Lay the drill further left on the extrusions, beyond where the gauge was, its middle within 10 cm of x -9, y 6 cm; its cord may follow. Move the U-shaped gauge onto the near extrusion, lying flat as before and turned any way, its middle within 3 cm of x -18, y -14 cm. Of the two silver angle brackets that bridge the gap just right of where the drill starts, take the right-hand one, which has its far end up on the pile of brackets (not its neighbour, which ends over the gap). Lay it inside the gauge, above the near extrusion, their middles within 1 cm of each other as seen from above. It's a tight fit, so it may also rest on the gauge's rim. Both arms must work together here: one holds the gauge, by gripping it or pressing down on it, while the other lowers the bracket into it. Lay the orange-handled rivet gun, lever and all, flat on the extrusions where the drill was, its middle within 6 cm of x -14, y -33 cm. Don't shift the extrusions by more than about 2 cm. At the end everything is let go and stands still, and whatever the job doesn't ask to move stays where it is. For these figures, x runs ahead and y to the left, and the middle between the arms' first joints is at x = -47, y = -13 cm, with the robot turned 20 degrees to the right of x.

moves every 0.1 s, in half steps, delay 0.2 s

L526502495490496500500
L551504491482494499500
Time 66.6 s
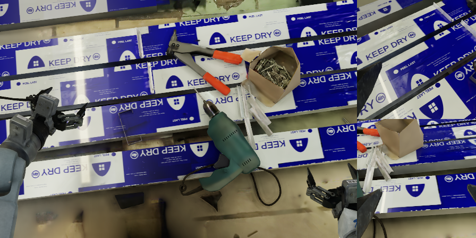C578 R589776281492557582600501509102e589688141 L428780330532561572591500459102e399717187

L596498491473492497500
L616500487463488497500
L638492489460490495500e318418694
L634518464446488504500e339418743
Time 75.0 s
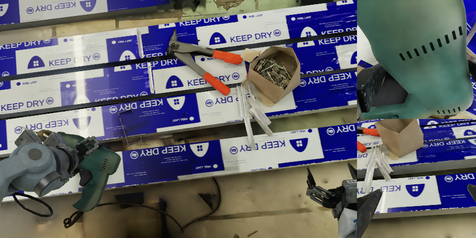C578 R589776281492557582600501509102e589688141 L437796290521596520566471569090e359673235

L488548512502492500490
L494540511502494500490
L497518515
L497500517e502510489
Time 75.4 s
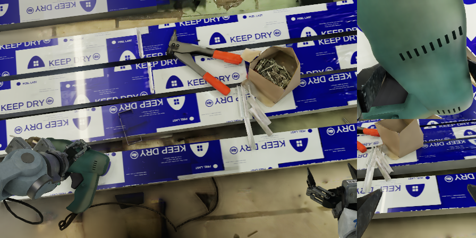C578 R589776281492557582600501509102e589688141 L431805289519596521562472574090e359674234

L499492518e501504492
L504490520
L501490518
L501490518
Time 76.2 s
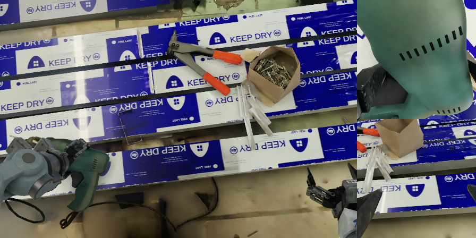C578 R589776281492557582600501509102e589688141 L430807291518596522561471574090e360677233

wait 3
L500502500
L500506500
L500510500
L498512500
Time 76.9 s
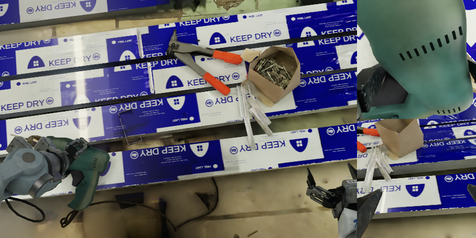C578 R589776281492557582600501509102e589688141 L430807291519596522561471574090e360677233

L498512498
L498512498
L497510496
L497506496
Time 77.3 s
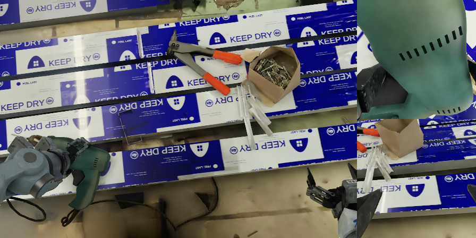C578 R589776281492557582600501509102e589688141 L430809292519596523561471574090e361678232

L499504496
L499504496
L499504496
hold
hold
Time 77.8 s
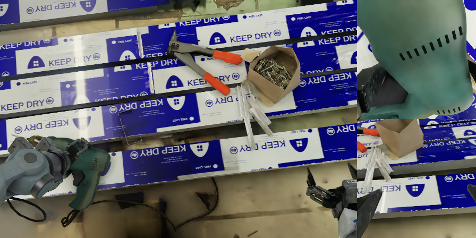C578 R589776281492557582600501509102e589688141 L430809291519596523561471574090e361679232

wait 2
L500500500500500500514
L500500500500500500513
L500500500500500500511
L497504494
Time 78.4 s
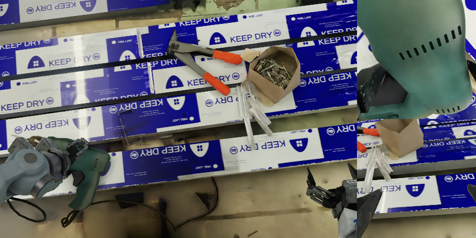C578 R589776281492557582600501509102e589688141 L431809292519596523561470574094e361679232

L497504494
L497502494
L497502494
R491506508496496499460 L492480491
R481512518489490496460 L490456488
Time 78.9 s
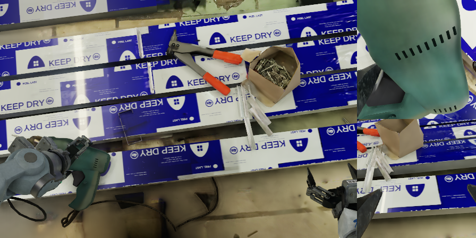C578 R589776281492557582600501509102e589688142 L431809292519595523561470573101e360678232

R468518534482482493460 L504426491505502503500
R457522544478478492460 L523408492507506507500
R450526552476474490471 L557422500515518518500
R447530554474472489484 L580442516524528530500
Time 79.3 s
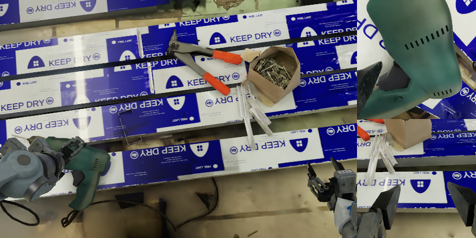C578 R585780284488566574598499518054e595690148 L428799290516596524562472573101e359672233

R447532554474472489495 L606466515524530530461
R449534554474472489500 L607482519524528530461
R452538551474472489500e570510650 L601510518524528532471e588652515
R455538553474474489500e602452695 L597532519524530532490e602642512
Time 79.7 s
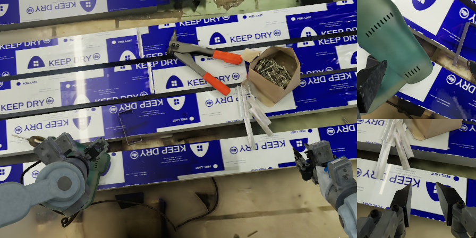C578 R574787294481581555593497537031e608697169 L442789294499592539581478555082e365686235

R469538542475476486500 L579550510520526531500
R478538535475476486500e560424695 L567552510518522531500
R489530530481482487500e533436659 L548544510515518526500
R499524527486486488500e515450625 L538534507509514519500e556546484
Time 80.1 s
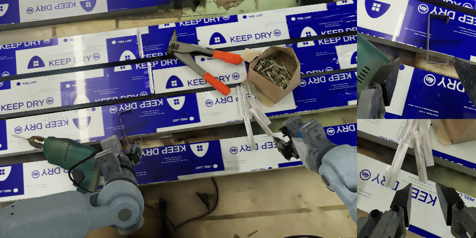C578 R563794303477590537585500552031e622692201 L461794298488582556594491534063e383712237

R507512517495492493500 L513520506504506509500e527526479
R503506506 L502510498
R502504498 L494502503
L500500500
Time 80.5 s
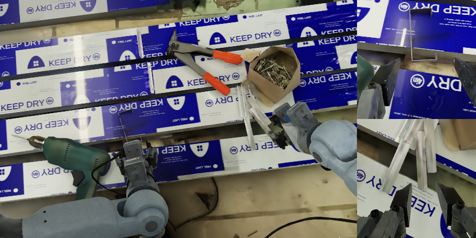C578 R562798307480594528581500559031e626684222 L467799299484577562597499526063e393721236

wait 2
R500502502502500502500 L498506502
R498504502505500503500 L499512504500498500500
R502508498505500503500 L499514506500496500500
R499510496505500505500e505484505 L501514506e515516473
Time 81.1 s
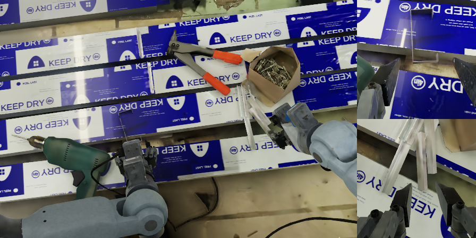C578 R561798307478593530581500559031e626684222 L467800300483577562596500526063e394721235

R500510498505500505500e506482509 L499514506502496500500e516516465
R504506501505500503500 L496516501
R504506501507500503500 L499516504500496500500
R502506502507500503500 L499514508
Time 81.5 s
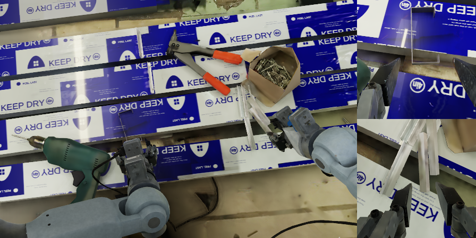C578 R561800307475591533581501559031e627682222 L467803301482576562596499528063e396723231

R501508496 L499508506e514512475
R500506498503500504500 L499508506e513512469
R500506500505500505500e503490504 L498514500
R502510498505500505500e503490504 L497516505
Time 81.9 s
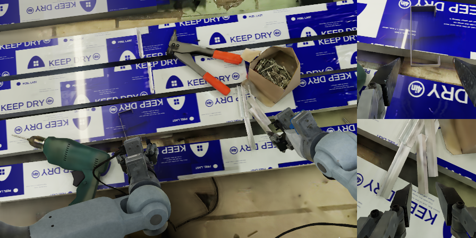C578 R561800308473589536581500559031e627682221 L467805302482576562595499530063e397724229

R504508499507500503500 L497514507500498502500
R502506502507500503500 L499514506e516510479
R502508498505500503500 L499512508e516510475
R502508498505500505500 L496516503
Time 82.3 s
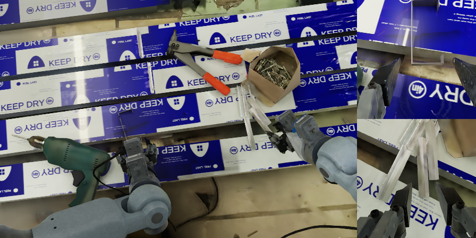C578 R560802308470587540580500559031e627681221 L466808303481576562595499530063e399725227

R502510498507502505500 L497514505
R504508497 L499508504
R499510496505500505500 L498502502e509504482
R498512502512500508500 L501500504e510506478
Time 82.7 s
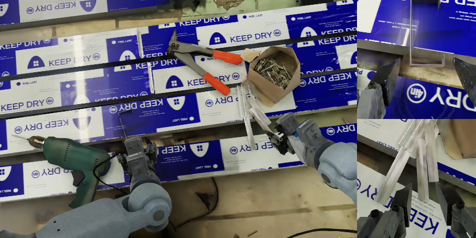C578 R560803308468584543581500559031e627681220 L466811303480576561595500530063e401727224

R502520498512500510500 L502502498
R499518496510500508500
R502516498
R498516498
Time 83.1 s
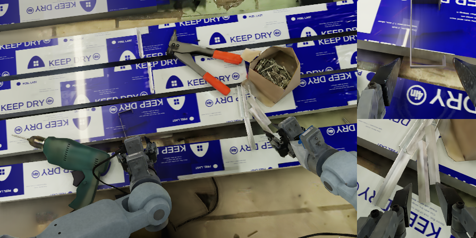C578 R560805309463578550581501559031e627683219 L466811304481576562595500531063e402727221

R496516501 Le509504480
R498516500 Le510504476
R500516500 L499502496
R498516500502500502500
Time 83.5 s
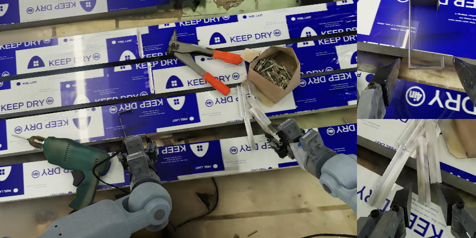C578 R560808309462578551581501559031e626685219 L466811304481576562595500530063e403728220

R496516501
R497514496
R500506498 Le511504480
Le509504480
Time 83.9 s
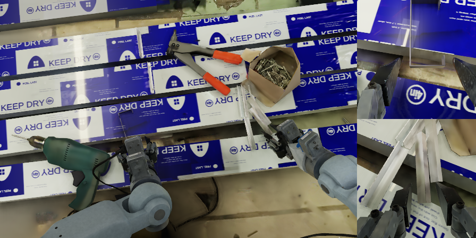C578 R560810310462577551581500559031e625687220 L466811304480576562595500531063e403728219

hold
hold
hold
hold
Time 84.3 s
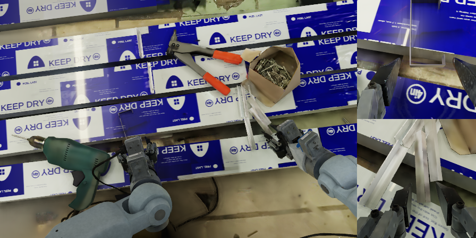C578 R560811309462577551581500559031e625687220 L466811304480576562595500531063e404728217

hold
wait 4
R498502500 L500500502500500500490
R498504498 L499500504500500500490
R498504498500500500478 L499500504500500500460
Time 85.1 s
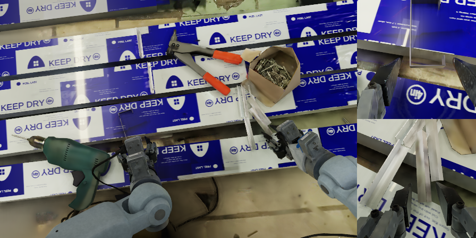C578 R560811309462577551581500559031e625687220 L466811304480576562595500531061e404728217

R502504498500500500478 L498500502500498500460
R502502500500500500485 L498500502500498500460
R502500500500500500494 L500500500500500500461
R502500500500500498494 L498500500500500500461
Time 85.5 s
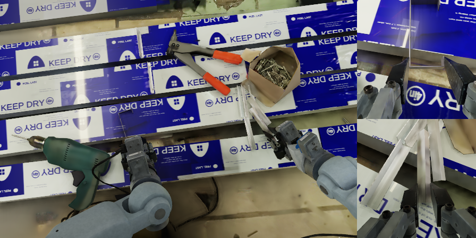C578 R559811309462577551581501559016e624687220 L466811304480576562595500531040e404728217

R502500500500500498494 L498500500500500500461
hold
hold
R500486500500496500490 L502480500
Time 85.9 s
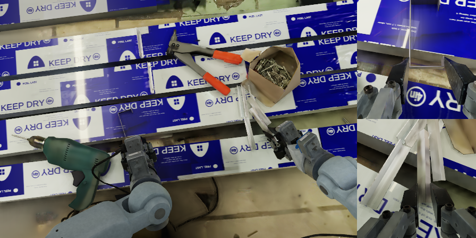C578 R559811309462577551581500559016e625687220 L466811304480576562595500531040e404728217

R500472498500490498490 L502462498
R490452490502482498490 L507454493500520498490e467480475
R478440478502478498490 L508458486500538498490e437462477
R454446468502474498490 L502466479500550500490
R433454465502468498490 L509472480502558500490
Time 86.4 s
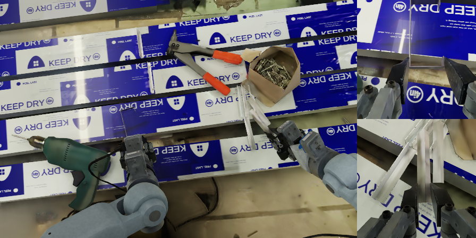C578 R558804306458578546573499568016e627683219 L467804303489577563598499518040e396723216

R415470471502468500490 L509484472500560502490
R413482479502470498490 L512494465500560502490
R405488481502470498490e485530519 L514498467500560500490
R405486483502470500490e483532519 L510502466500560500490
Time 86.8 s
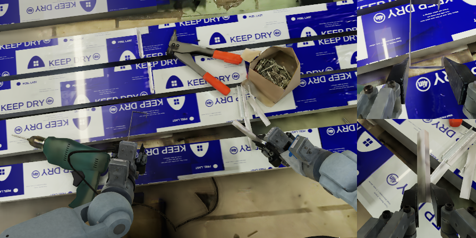C578 R547799300452579538559497581016e628680220 L469800299513576563598499480041e380711219

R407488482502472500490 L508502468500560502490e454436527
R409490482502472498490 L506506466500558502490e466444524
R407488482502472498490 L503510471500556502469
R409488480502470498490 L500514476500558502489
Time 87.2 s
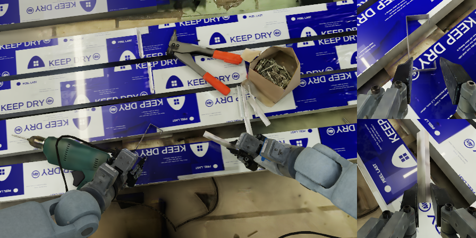C578 R528798295447580528540495592016e624686225 L472800291540576551579499439022e369697226

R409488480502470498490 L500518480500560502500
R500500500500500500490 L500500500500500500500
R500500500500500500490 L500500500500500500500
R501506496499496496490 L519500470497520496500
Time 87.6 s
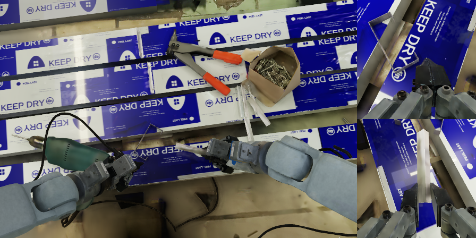C578 R513796291444581518523494597016e620690234 L473802288555576535554500416000e365689232

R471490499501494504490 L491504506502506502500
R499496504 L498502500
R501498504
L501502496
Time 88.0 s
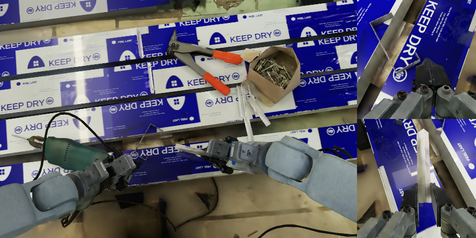C578 R513797291444581517522494597015e620690234 L474802286557575532551499414000e365689232

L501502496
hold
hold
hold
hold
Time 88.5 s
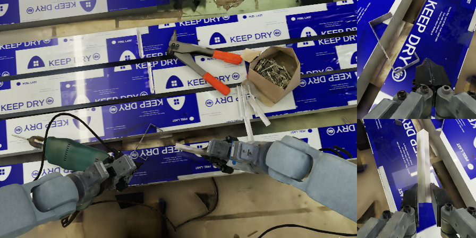C578 R513797291444581517522494597015e620690234 L474802286557575532551499414000e365690232

L497504505500490502540
L494506511500478502540
L499504506498480500540
L497504509498480500534
L494506513500474500522
L497506507500478500511
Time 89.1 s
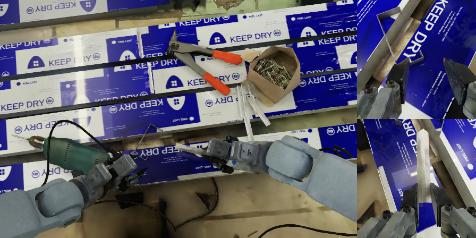C578 R513797291444581517522494597015e620690234 L473803288552576539561499421046e366692230

L499504506498480500500
L496504513500474500500
L497504509500480500500
L499508504498480500500
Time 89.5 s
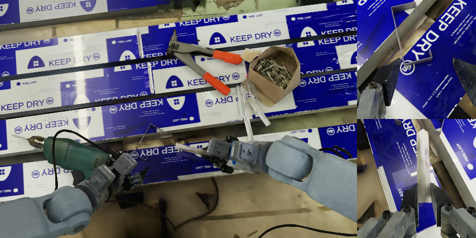C578 R513797291444581517522494597015e620690234 L472805290543576548574500433062e369696227

L494508513500472502500
L499506506500480500500
L499510504500492500500
L494512511e508512488
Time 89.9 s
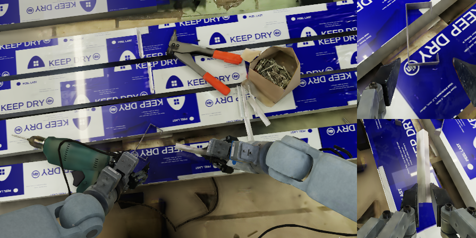C578 R513797291444581517522494597015e620690234 L472806291534577554585500447062e372702223

L498514511500496500500
L496516509
L497516507
L497514509500496500500
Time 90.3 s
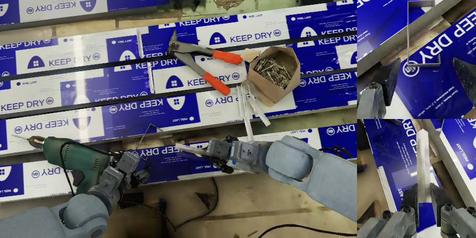C578 R513797291444581517522494597015e620690234 L472808292533577555586500449062e374704221

L498512511
L497508509
L495504507
L499500506
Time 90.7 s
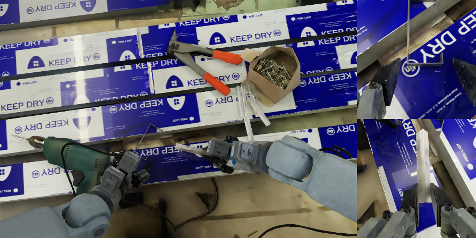C578 R513797291444581517522494597015e620690234 L471811293532577555587500450062e376706221

L499500504
L499498504
L499498504
L499500504
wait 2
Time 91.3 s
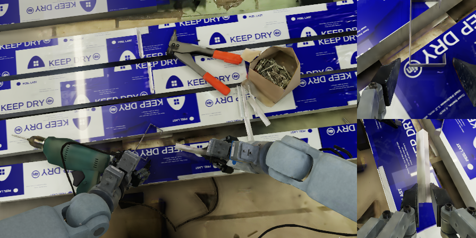C578 R513797291444581517522494597015e620690234 L471811293532577556587500450062e376706221

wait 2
L502498502500500500491
L502496502500500500491
L502496500500500500460
L502496500500500500460
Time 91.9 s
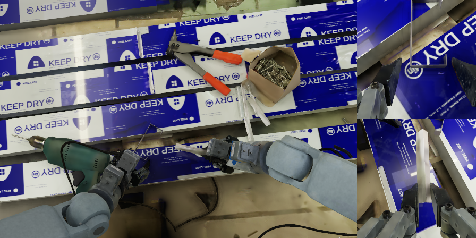C578 R513797291444581517522494597015e620690234 L471811294532577556587500450057e376706221

L500498500500500500460
L500500500500500500461
L500500500500500502461
L500500500500500502461
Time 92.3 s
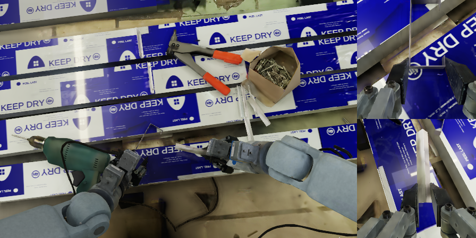C578 R513797291444581517522494597015e620690234 L472811294532577556587500450040e376706221

hold
hold
R491502497500498498490 L501484496
R485502497500494498490 L503468491
R472500493500490500490 L503470485500518498490
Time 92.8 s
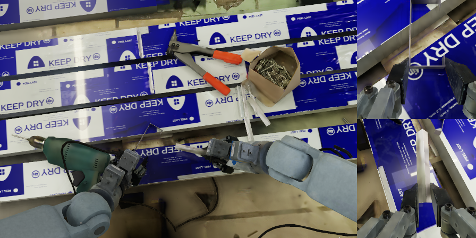C578 R513797291445582517522494597015e619691234 L471810294531577556587501450040e375705222

R468504492502490498490 L505482483500538498490
R459504489502486498490 L497492484500546502490
R453504486500484498490 L499494484500548502490
R455506490500484498490 L497498482500548502490
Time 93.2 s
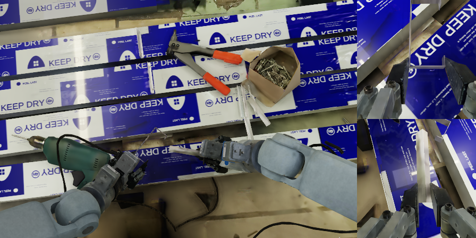C578 R508797290445582515515493599015e617692237 L473805291542576549576499435040e370699225

R457508489500484498490 L495500485500548502490
R464510490500486498490 L498504486500548502490
R468512492500488498490 L495508493500546502490
R472516493500488498490 L493514497500542502490
